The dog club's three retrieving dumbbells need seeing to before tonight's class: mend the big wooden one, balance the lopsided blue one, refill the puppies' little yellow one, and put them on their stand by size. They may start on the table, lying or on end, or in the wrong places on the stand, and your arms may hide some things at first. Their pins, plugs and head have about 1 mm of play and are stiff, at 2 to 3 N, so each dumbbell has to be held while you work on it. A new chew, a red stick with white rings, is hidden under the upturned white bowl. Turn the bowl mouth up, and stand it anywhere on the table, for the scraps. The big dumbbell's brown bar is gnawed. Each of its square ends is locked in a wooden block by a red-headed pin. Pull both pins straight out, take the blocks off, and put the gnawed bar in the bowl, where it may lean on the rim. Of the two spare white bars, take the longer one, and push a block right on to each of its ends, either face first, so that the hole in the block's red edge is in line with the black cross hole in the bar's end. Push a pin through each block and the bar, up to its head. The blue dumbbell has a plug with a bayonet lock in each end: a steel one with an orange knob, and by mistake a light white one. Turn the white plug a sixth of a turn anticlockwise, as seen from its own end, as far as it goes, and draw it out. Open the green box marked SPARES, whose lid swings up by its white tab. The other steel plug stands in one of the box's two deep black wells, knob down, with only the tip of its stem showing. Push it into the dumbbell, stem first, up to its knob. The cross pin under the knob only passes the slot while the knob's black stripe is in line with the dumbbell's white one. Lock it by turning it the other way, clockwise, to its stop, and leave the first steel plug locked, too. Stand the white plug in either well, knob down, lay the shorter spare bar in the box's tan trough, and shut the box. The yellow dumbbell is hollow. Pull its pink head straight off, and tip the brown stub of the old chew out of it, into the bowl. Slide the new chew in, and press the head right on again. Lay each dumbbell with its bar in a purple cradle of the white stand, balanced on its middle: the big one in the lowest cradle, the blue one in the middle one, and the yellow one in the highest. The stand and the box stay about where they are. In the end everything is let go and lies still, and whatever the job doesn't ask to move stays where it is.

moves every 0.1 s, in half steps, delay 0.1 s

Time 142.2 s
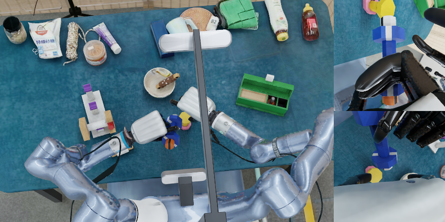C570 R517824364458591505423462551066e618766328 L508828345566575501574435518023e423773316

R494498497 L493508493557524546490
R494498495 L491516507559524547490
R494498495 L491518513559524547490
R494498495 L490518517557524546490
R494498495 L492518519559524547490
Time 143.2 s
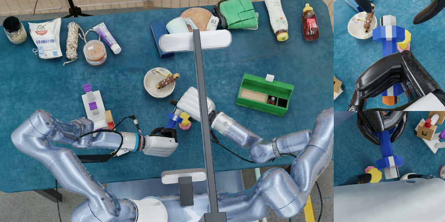C570 R516823363458591505423462551066e618766328 L505836351515564575583533456023e424745322

L490514515539512532490
L491510509520504518490
L494504503504500504490
hold
hold
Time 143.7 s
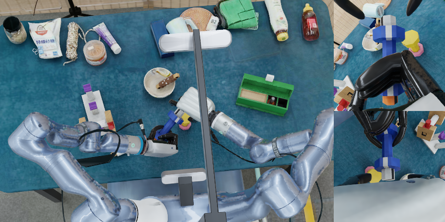C570 R516823363458591505423462551066e618766328 L504838353511553584576551458024e422745321

hold
hold
R500500500500500500473
R500500500500500500473
R500500500500500500490
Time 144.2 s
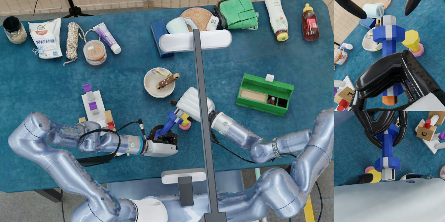C570 R516823363458591505423462551045e618766328 L503838353511553584575551458024e423745321

hold
hold
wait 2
R498512502504498498500
R496522504506496499500
R498526502
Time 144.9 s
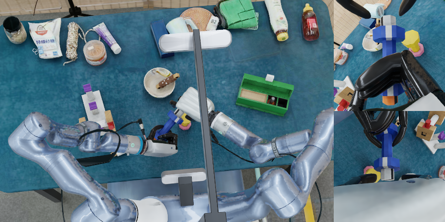C570 R515825364458590506422460549045e618768328 L503838353511553584575551458024e423745321

R500522502502498496500
R500518502
R498516504
R498516504
R498516504
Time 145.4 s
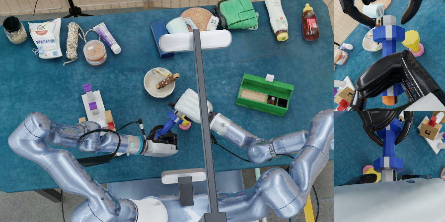C570 R515829365459591507421461548045e616770329 L503838353511553584575551458024e423745321

R498514502
R500508500
R500504498
hold
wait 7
R500500500502500500460
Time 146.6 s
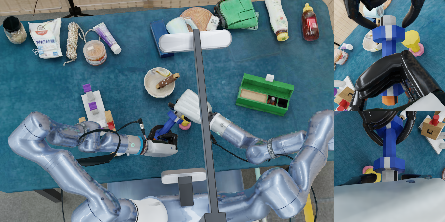C570 R515830365459591507421461548045e616771329 L503838353511553584575551458024e423745321

R500500502502500500460
R500500500500500500479
R502500500500500500479
R502500500500502500479
hold
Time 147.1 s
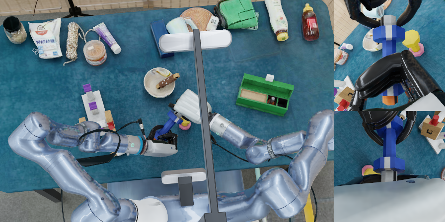C570 R515830365459591508421461547026e616772328 L503838353511553584575551458024e423744321

hold
R502500500507494509490 L500500500493504493490
R500500500514490520490 L502500502486510484490
R500500502522486522490 L500502502484514480490
R500500498522484522490 L500504498482514478490
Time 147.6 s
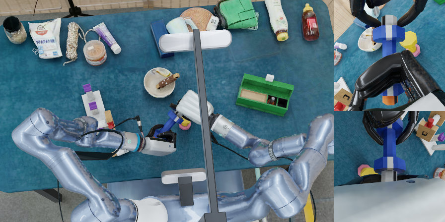C570 R515830365449585512424448539026e615777327 L503837353521558579577540450024e427746324

R500500500524484525490 L500502500480514478490
R500500500524486525490 L500502500480514478490
R498500500524486525490 L500504500480514478490
R498500498524486523490 L498504498478514478490
R504496502513492511490 L498504498487508487490
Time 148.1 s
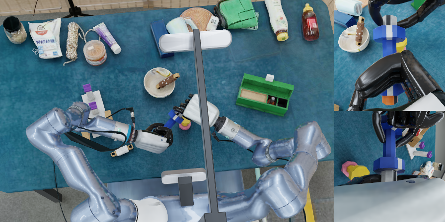C570 R515830365430569520434427517026e609786325 L504837353543565563575513435024e432756327

R509494509502498500490 L498504498495504493490
R518486520 L498504500
R523482529 L498504498
R520486524 L496506500
R521486528 L492510497
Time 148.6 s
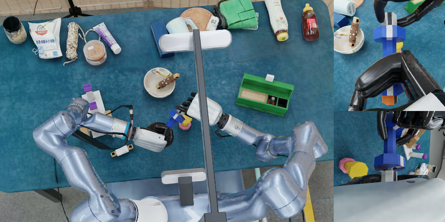C570 R517828367429569517433427515026e608786326 L505836354547564561574509434024e433761328

R525484533502506500490 L490512495
R526482535504506500490 L490512495
R514488518 L494506497
R511490513 L496504498
R509490513 L496504498
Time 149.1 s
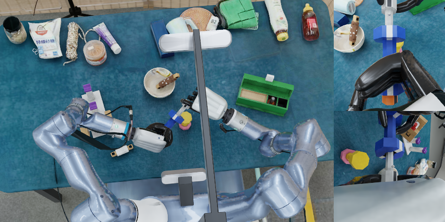C570 R521826371430568519434427516026e609784327 L504837353546565561574510433024e433761328

R510490515 L498504500
R511490513
R511490513
R505492511
R503496506
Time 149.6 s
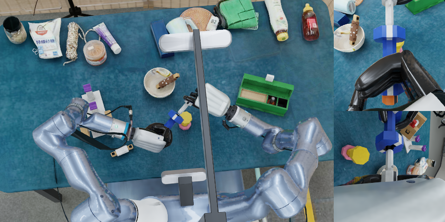C570 R523825374429568519434427516026e610782328 L504838353546565561574510433024e433761328

R502496504
R500498502
R500498502
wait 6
R511502489493488491490
R523504476484476480490
R538514462477464467490
R545524453474456461490
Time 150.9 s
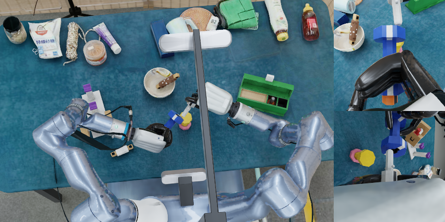C570 R527825369436577500424436513026e610774332 L504838353546565561574510434024e433761328

R552548449473458453490
R554566449473460449490
R551586451475468449490
R547596459481474450490
R541604458483480454490
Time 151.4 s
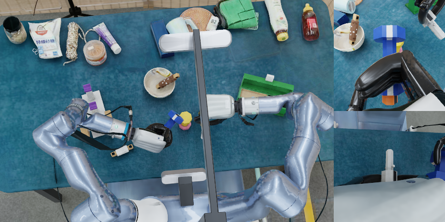C570 R539843356478591463403475496026e604762339 L504838353546565561574510434024e433761328

R534606459484484458490
R526596467487490466490
R519582476492492477490
R510556485495496487490
R503536492
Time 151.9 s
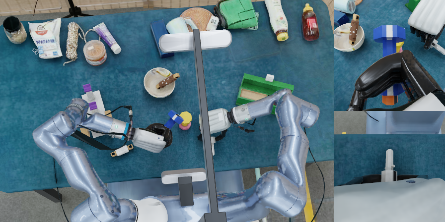C570 R544864350505589455401500489026e596767342 L504838353546565561574510434024e433761328

R502516496
R502508496
R502504496
R503502494
R503502494
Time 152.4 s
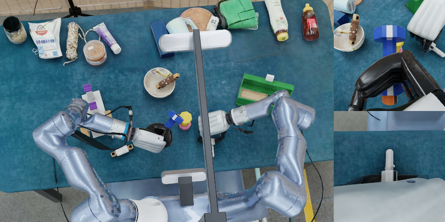C570 R544866350505589454401500489026e595770342 L504838353546565561574510434024e433761328

R502502496
R504502498
R504502498
R504502498
R504502498
R504502498
hold
R502502496
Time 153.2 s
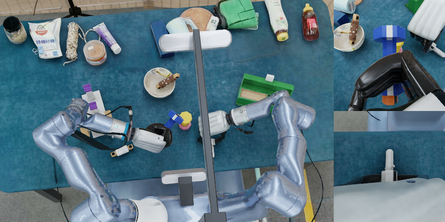C570 R544866349505589454401500489026e595770342 L504838353546565561574510434024e433761328

R502502496
R500502498500500500522
R498500502500500500522
R500500500500500500517
R500500500500500500505
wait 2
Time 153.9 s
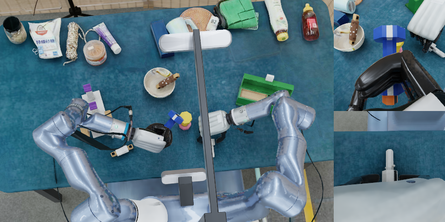C570 R545866350505589454401500489035e596767342 L504838353546565561574510434024e433761328

R500478498502500500500
R500456496506498501500
R501456490524500503500
R502468478538502504500
R507490456546504505500
R505506450555504508500
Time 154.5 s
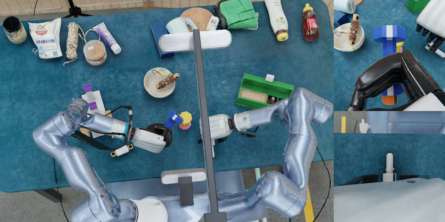C570 R545859347503599483401501486035e607758337 L504838353546565561574510434024e433761328

R506514440555506508500
R504514442553508510500
R501514450541508508500
R498512458533506508500
R496504477517504506500
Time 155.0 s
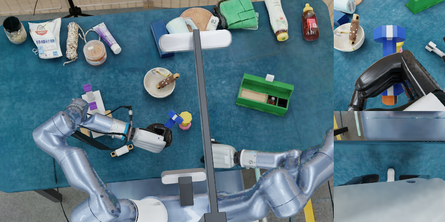C570 R547862335497595532401501489035e626768318 L504838353546565561574510434024e433761328

R495502489
hold
hold
hold
hold
R499508508500500500488
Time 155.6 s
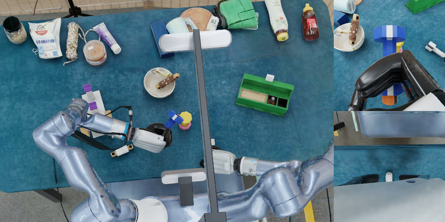C570 R546863334496595532401499490035e628772313 L504838353546565561574510434024e433761328

R499516514500500500488
R497516514
R495512510
R497510508
R497510508
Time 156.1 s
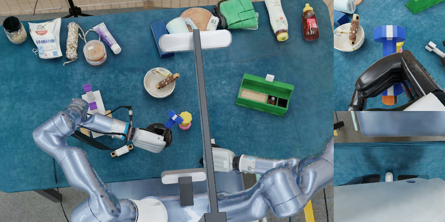C570 R546866337496595532400499490030e626774315 L504838353546565561574510434024e433761328

R497512508
R497512506
R500510504
R500504500
hold
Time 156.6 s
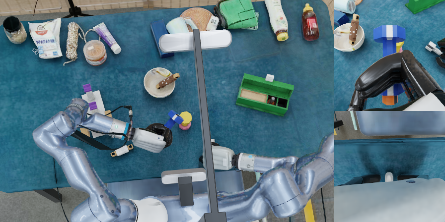C570 R545868339496594533400499490030e625776316 L504838353546565561574510434024e433761328

hold
hold
R498502498500500498473
R498502498500500498473
R498498500500500500492
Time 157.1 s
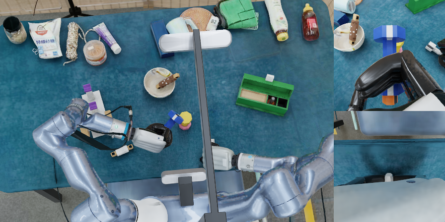C570 R545868338497594533401500490013e625775316 L504838353546565561574510434024e433761328

R500498500500500500492
R500500500500500500492
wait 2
R502480502500502502492
R504462502
R518448516496514518492
R533444526491526529492
